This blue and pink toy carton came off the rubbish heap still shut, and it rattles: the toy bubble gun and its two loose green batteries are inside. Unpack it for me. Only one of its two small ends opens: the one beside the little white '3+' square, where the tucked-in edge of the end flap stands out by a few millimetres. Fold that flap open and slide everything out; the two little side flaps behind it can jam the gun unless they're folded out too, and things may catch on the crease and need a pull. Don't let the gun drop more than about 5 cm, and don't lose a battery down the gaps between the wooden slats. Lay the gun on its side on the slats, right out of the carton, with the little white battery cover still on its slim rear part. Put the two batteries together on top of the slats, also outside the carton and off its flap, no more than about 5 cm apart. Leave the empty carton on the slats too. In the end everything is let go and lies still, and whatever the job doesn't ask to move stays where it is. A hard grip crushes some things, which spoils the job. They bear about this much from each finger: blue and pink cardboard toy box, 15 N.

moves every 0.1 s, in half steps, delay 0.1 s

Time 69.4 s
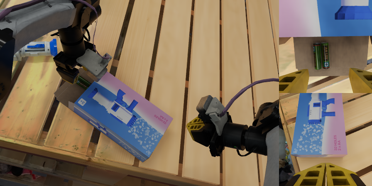C559 R572637303439571536552501586000 L500664343521596482449495414050

L504544516509492505500
L503542510507494505500
L504546504503498506500
L502542500
L504540500
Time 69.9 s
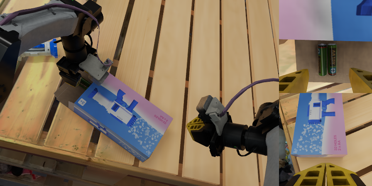C559 R572637303439571536552501586000 L502669345521597488452499412050

L500544496499498506500
L497546494497498506500
L497548494497498506500
L500548496497498506500
L499546494497498506500
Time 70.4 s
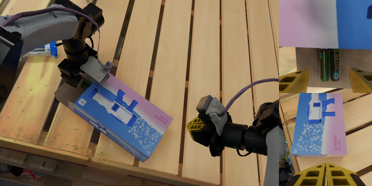C559 R572637303439571536552501586000 L503672345522597489452501412050

L497542494495498507500
L495540492495498509500
L495538492495498509500
L493538493495498509500
L493538493493498509500
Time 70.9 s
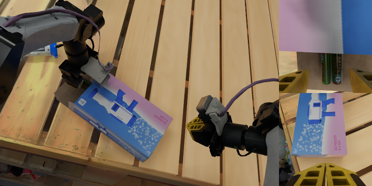C559 R572637303439571536552501586000 L503673345522597490452502412050

L493534493493500509500
L495526494495500507500
L498510498498500502490
L500498500500500500490
L498498498500500500494
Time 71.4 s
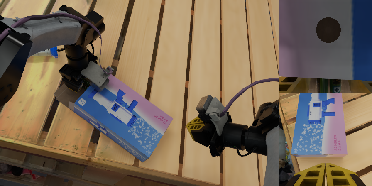C559 R572637303439571536552501586000 L502677344519597487453498412043

hold
hold
hold
L498498498500500500483
L500498498500500500483
L498498496498500500490
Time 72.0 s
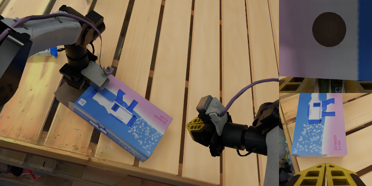C559 R572637303439571536552501586000 L503678345519597488453498412027

L498498496
L498498496
L498498496
L498498496498500500506
L498498496
L498498496
L498498496
L498498496
L498498496
L500498496
L500498496
L500498496
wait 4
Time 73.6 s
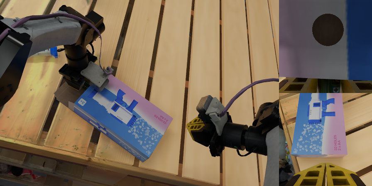C559 R572637303439571536552501586000 L502677344519597487453497412027

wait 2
L502498504
L502498504
L502498504
L502498504
L502498504
L502498504
L502498504
L502498502
L502498504
L502498504
L500474504
L498450504
L481432496502496500500
L469418493506492497500
L448436479508486497500
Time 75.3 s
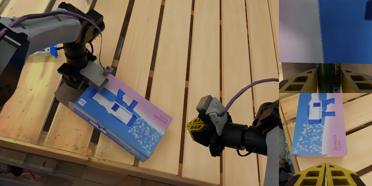C559 R572637303439571536552501586000 L501673342517597484453494412027

L430464467506480497500
L430494465502478500500
L437504472504478500500
L442502480510478497500
L446498483512478497500
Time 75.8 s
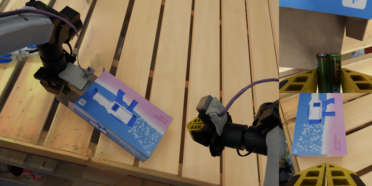C559 R572637303439571536552501586000 L487668332518597484462492408027

L442494486512478497500
L440496486512476497500
L442500486510478497500
L444506484510478497500
L451508489510482497500
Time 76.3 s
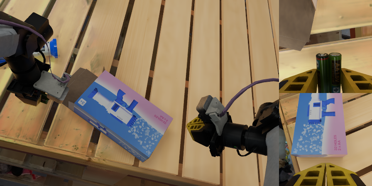C559 R572637303439571536552501586000 L474668323520597488475493403027

L457510490510484499500
L470506501510488499500
L485514512510492499500
L494522519510496499500
L496528519508496499500
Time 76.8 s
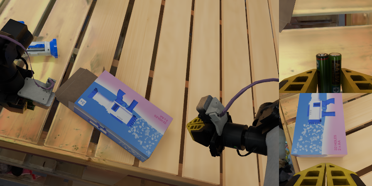C559 R572637303439571536552501586000 L467670318521597491483494402027

L498526518508496499500
L498522520508496499500
L498522520506498499500
L498524520
L498522518
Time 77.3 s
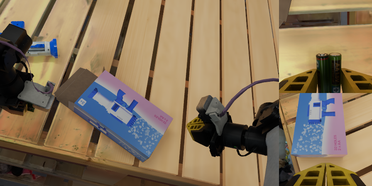C559 R572637303439571536552501586000 L466673318522597493483497402027

L498524516
L497524514
L497522514
L497518514
L497514514
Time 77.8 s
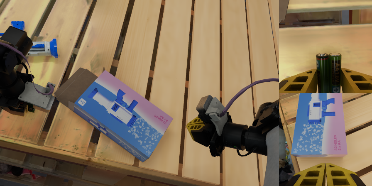C559 R572637303439571536552501586000 L466675319522597493483497401027

L497512514
L497512514
L497512512
L499510510
L499504508
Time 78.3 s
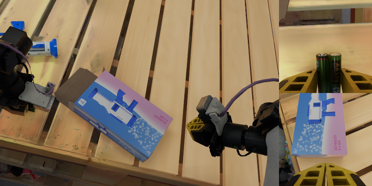C559 R572637303439571536552501586000 L466676319522597493484497401027

L501502506
hold
hold
hold
hold
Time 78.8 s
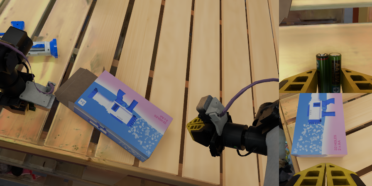C559 R572637303439571536552501586000 L466677320522597494484498401027

hold
L498500500500500500514
L498498500500500500512
L498498500500500500507
hold
hold
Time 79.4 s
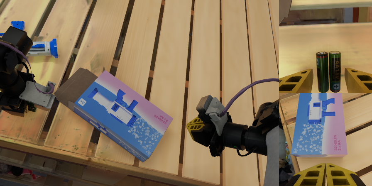C559 R572637303439571536552501586000 L466677320522597494484498401039

hold
L500484500
L500470500
L500444500
L500424502
L500402500
L500390496
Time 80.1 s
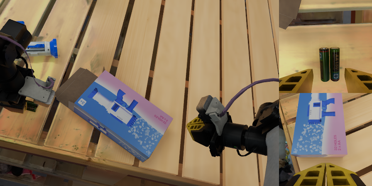C559 R572637303439571536552501586000 L466670321522597494484498401039

L497384488
L496382482
L496378478
L496376476494500503500
L493412475494500503500
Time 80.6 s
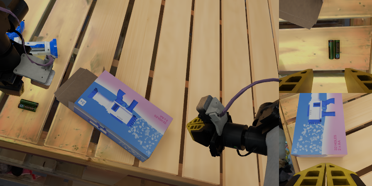C559 R572637303439571536552501586000 L467648324523597497484501401039

L493452471492500503500
L493488469490500503500
L496494478
L497494488
L499494492
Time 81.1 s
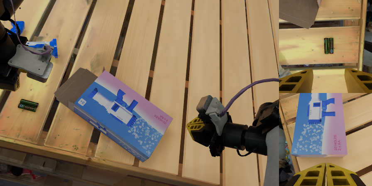C559 R572637303439571536552501586000 L467640322522597494484497401039

L500494496
L500494498
L500494498
hold
hold
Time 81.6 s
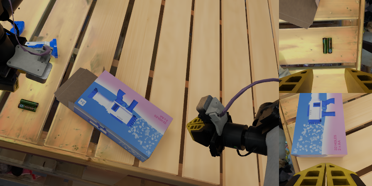C559 R572637303439571536552501586000 L466639321522597494484497401039

hold
hold
hold
hold
hold
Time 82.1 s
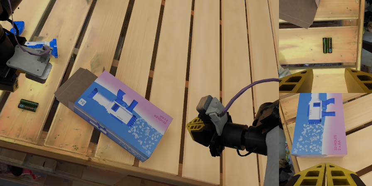C559 R572637303439571536552501586000 L466639321522597494484497401039

hold
hold
hold
hold
hold
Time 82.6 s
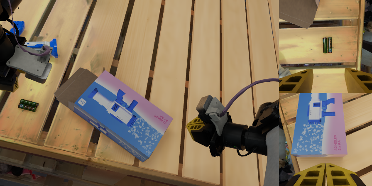C559 R572637303439571536552501586000 L466639321522597494484497401039

hold
hold
hold
hold
hold
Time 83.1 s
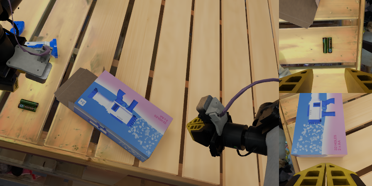C559 R572637303439571536552501586000 L466639321522597494484497401039

done
